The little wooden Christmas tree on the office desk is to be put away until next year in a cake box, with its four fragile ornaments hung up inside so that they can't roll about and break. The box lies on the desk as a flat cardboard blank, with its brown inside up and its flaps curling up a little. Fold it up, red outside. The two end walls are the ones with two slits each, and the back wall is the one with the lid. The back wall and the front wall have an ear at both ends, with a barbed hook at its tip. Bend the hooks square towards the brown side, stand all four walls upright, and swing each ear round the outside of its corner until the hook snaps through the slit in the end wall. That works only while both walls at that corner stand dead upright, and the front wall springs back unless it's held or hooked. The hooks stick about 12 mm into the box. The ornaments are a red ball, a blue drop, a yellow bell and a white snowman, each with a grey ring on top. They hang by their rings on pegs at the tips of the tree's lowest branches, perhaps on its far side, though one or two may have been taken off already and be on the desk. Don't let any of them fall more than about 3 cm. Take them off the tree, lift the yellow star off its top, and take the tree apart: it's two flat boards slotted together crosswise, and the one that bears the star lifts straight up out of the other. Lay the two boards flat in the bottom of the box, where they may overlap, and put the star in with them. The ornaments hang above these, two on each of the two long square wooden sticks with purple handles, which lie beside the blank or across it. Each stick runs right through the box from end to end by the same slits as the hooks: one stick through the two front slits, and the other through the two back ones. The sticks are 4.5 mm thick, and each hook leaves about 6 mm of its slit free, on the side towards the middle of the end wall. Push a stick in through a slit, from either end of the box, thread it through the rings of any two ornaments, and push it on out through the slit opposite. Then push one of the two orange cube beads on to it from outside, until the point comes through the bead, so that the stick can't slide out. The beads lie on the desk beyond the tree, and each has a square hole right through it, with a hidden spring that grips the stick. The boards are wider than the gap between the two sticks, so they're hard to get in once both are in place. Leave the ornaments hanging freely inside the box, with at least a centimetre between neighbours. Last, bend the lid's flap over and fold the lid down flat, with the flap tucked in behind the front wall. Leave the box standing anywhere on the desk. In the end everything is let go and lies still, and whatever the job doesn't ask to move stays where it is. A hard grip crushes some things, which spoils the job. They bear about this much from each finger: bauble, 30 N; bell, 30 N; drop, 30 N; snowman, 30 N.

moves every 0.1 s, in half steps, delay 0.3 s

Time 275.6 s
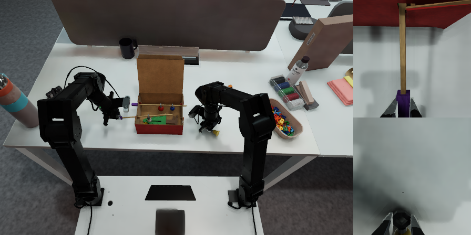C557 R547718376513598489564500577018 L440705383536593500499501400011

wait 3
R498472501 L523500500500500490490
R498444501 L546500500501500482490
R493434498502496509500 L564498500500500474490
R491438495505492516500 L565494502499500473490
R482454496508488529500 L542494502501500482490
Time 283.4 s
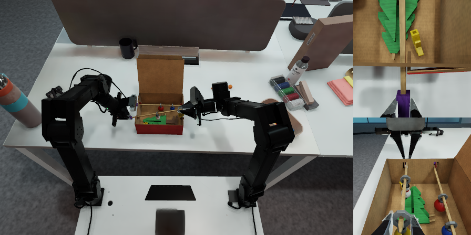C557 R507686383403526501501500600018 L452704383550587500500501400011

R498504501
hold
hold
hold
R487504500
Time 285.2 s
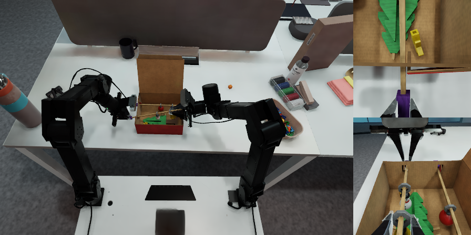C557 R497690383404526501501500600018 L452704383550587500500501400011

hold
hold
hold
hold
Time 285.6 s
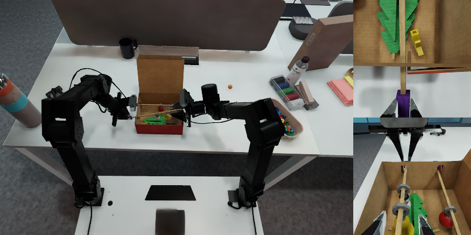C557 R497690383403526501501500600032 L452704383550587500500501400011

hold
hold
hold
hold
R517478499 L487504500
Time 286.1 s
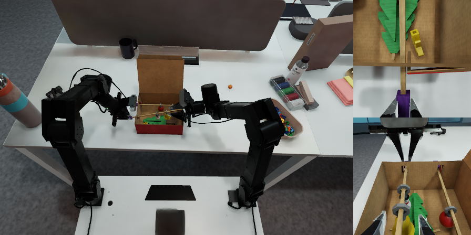C557 R497690383403526501501501600032 L452704383550587500500501400011

R533454500 L474508500
R548444503503500490500 L469510499
R555448502498498478500 L472510497
R545468495497498477500 L481508495
R549476494496498472500 L481506495
R554472498495498468500 L478506495
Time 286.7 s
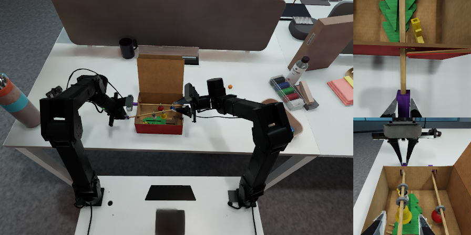C557 R503681385404529503502499600032 L448705384550587501501501400011

R547474498497500474500 L481506495
R542494495496500470500 L489494496498502514490
R541504501496498465500 L495484497498502530490
R535528506497500461500 L495476497499500541490
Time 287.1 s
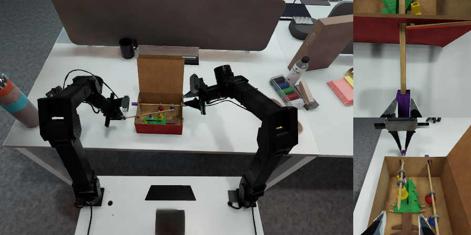C557 R512673386411545502502499600032 L443706383550587501501501400011

R524556504495500458500 L489474496501498543490
R505576503496500462494 L492484496499496534490
R497582505497500467494 L496492495499496524490
R494578505497500474488 L499496496498498517490
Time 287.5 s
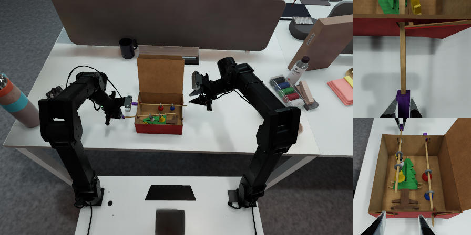C557 R518674387422563502502498600032 L443703384534594501498501400011

R493572508497502477488 L502496496499498511490
R492562506498502481488 L503498498
R494554505498502484490 L503500498
R495544504497500487492 L502498499
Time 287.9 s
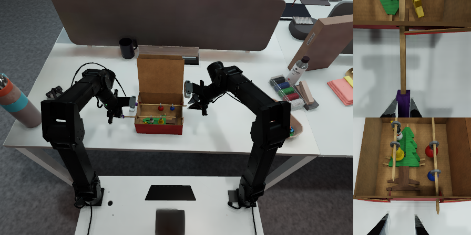C557 R518687387437577501501499600021 L443702383522598501499501400011

R497536502499500488494 L502498499
R498530501498502491495
R498520501
R496518498
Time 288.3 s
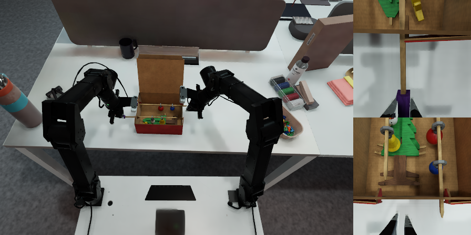C557 R517696388445583501500499600004 L444702383521598500500501400011

R493518498
R490520497
R490522497
R490520497
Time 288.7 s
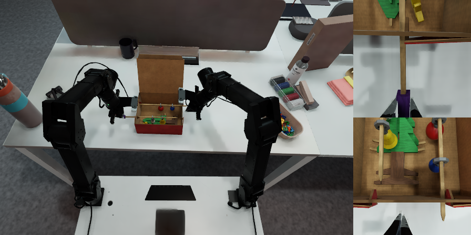C557 R516698389447585502501499600000 L444702383520598500500500400011

R496514498
R499510498
R500508497
R500508497
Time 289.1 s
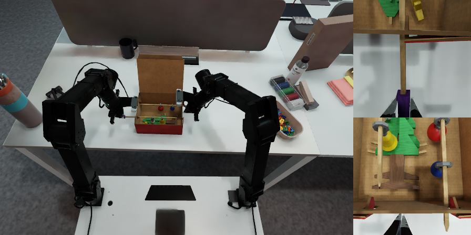C557 R514701389447585502501499600000 L444702383520598500500500400011

R500508497
R500508497
R500506497
hold
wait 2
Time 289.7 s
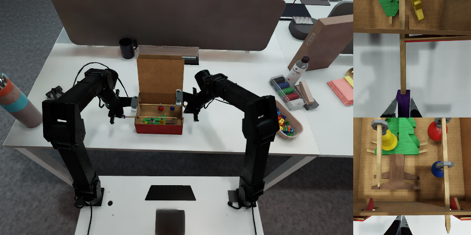C557 R514701389447585501501499600000 L444702383519598500500500400011

L506500501
L510500500
L513500500500502497490
L514500502
L514500502
L517500502
L510502503
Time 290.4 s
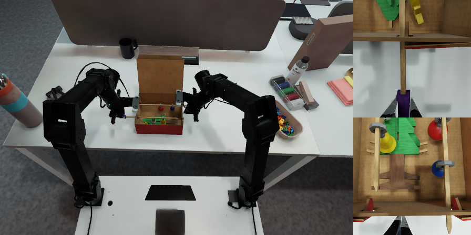C557 R514702389447585501501500600000 L445702383519598500499500400011

L507502502
L504502505
L504502505
L504502502
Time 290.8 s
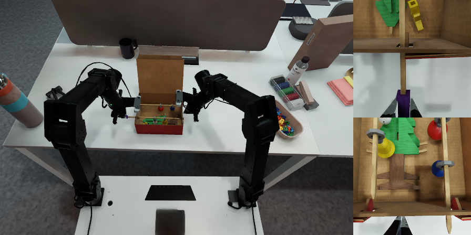C557 R514702389447585501501500600000 L447701383519598500499500400011

L504504502
L502504503
hold
hold
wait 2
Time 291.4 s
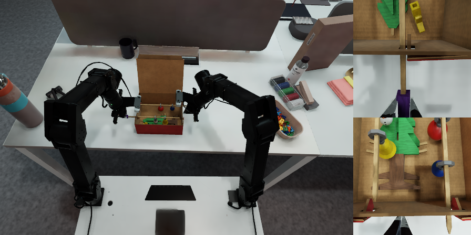C557 R514702389447585501501500600000 L448701383520598500499501400011

R499500498 L506500501500502500490
R496502495 L508500501
R496502498 L514500502
R497498500 L516500500
R497496502 L517498499
R497496502 L517498499
R497496502 L516500500
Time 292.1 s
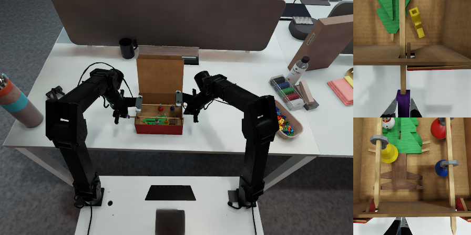C557 R514702388447585500501501600000 L449702383521598500498501400011

R498496504 L516500500
R500496503 L510500500
R500498503 L511500501
L511500501
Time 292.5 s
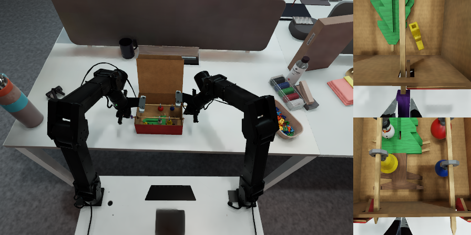C557 R514702388447585500501501600000 L453702383521598500498500400011

L511500501
L503498500
hold
hold
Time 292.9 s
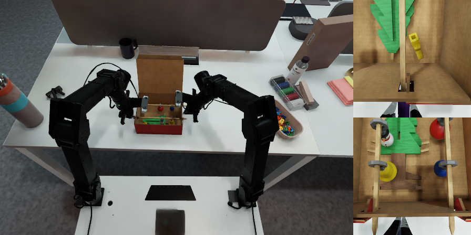C557 R513702388447585501501500600000 L456703383521598500498500400011

hold
R517472502
R532446502
R550458519501512502536
R562490533501524504536
R556512535500526503525
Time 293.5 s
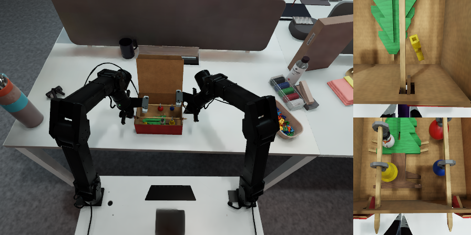C557 R515699388447585501501500600000 L456702383521598500498501400011

R552514540501528504506
R552512546504528505500
R553512545502528506500
R554514546502528506500
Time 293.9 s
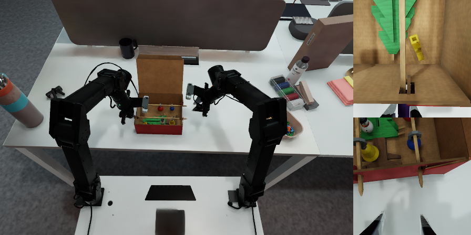C557 R525697394446584509515498599035 L456702383521598500498501400011

R554516546502530506500
R554518546502528506500
R554520546502528506500
R557520547502530506500
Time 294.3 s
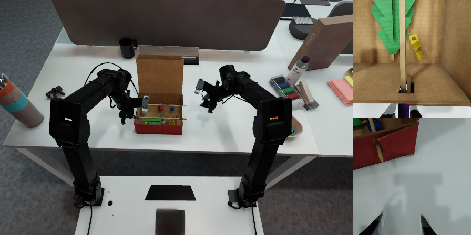C557 R537699404447581523535496594035 L455702383520598500498501400011

R553518545502528506500
R556518548502530506500
R558520548502530506500
R559520545502530506500
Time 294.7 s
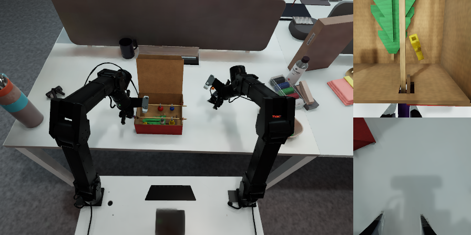C557 R546701411449579533549496587035 L455702383520598500498501400011

R560518547502530506500
R561518551502532506500
R560518550502530503500
R560516550504530505500
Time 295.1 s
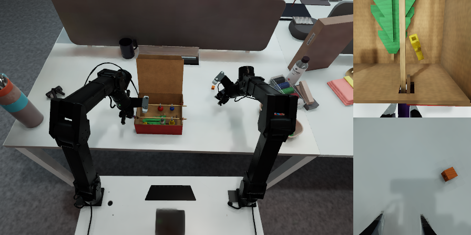C557 R557704419452576544564497577035 L455702383520598500498501400011

R561516548504530505500
R559516545502530503500
R539510530501520502500
R531508526501516502500
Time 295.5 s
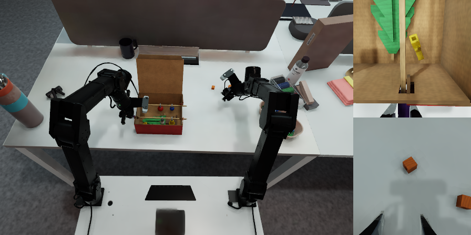C557 R569707428459574554579498562035 L455702383520598500498501400011

R531510526501516502500
R534512527501516502500
R529510520503514500500
R524506517503512500500
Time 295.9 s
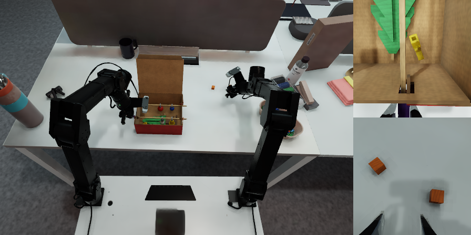C557 R574708432463572558584499554035 L455702383520598500498501400011

R521506517502510499500
R520510515500510500500
R520508515500510500500
R521508514500510500500
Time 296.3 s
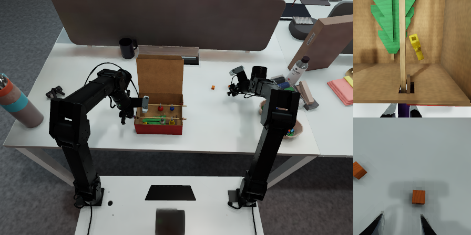C557 R578709436467571562588499548035 L455702383520598500498501400011

R517506512500508500500
R512506508
R509504505
R508504504
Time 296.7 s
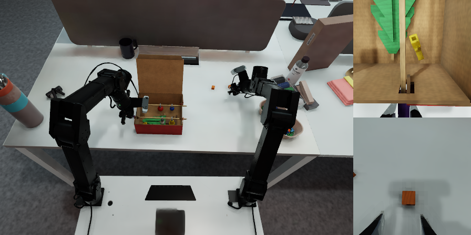C557 R580710438469571563590501544035 L455702383520598500498501400011

R507504505
R507504505
R505504503
R504502502
hold
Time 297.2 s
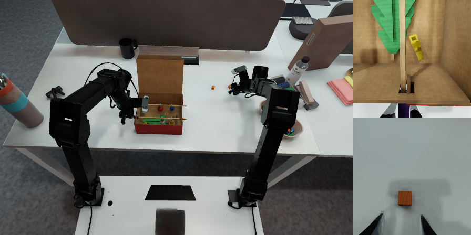C557 R581710438470571563590500543035 L455702383520598500498501400011

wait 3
R495512509
R490520516
R486524518500502500500
R487516516
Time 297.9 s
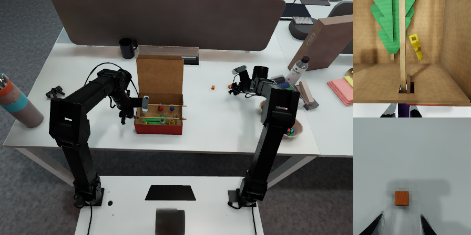C557 R582711439470571564591500542035 L455702383520598500498501400011

R491510515
R493510511
R493512511
R492510509
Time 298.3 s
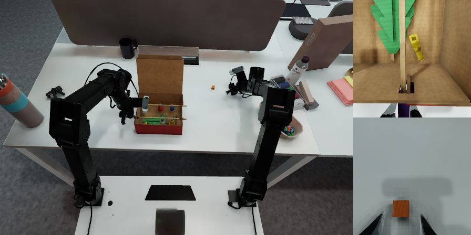C557 R580714442471571564591500541035 L455702383520598500498501400011

R493510511
R493506508
R495504504
hold
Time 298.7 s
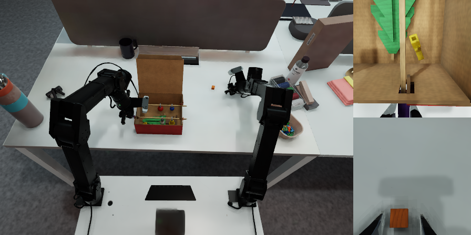C557 R579717444471571564591500541035 L455702383520598500498501400011

R497498500500500500472
R497500500500500500472
R497500500500500500484
R497500500500500500492
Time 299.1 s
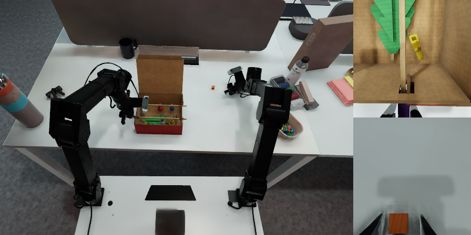C557 R579717444471571564591500541029 L455702383520598500498501400011

R499500498500500500492
R500500500500500500492
hold
hold
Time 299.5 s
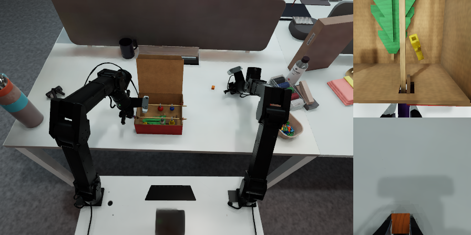C557 R578717444471571564591500541016 L455702383520598500498501400011

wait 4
R496470495 L500498500500502503490
R494440492 L500496500501502507490
R494436492 L500496500501500507490
R477454475502486499490
R459480451499474498490
R456490451497472500490
R453488450500470500490
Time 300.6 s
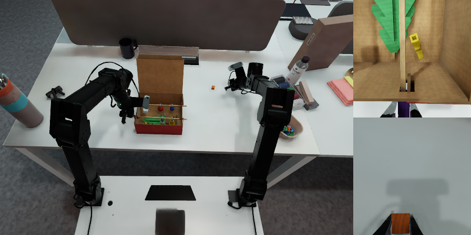C557 R577709443471571565591499542016 L456701383518598501497501400011

R453490443500468500490
R450492443500468500490
R447492443501468502490
R446492441501466502490
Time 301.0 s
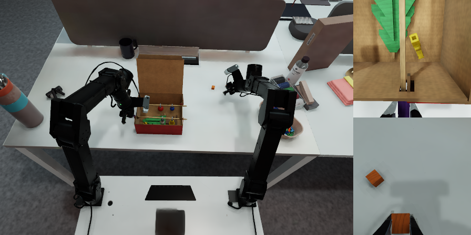C557 R570707434461572558583500555016 L456701383518598501498501400011

R450492443501468502490
R448492441500468500490
R448492437500466500490
R448492441500468500490
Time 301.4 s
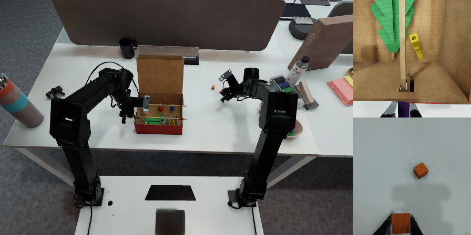C557 R561706424451571550571500570016 L456701383518598500498501400011

R450494440500468503490
R448494437500468503490
R450494440500468503490
R449492438501468502490
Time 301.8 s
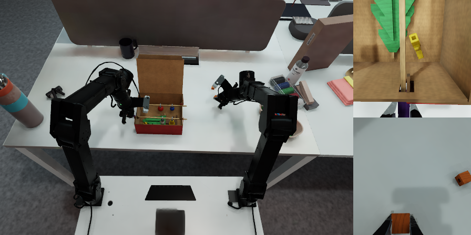C557 R552705414443572540557499582016 L456701383517598500498501400011

R448492434498466501490
R450492437498468501490
R450494437498468501490
R452494436498470501490
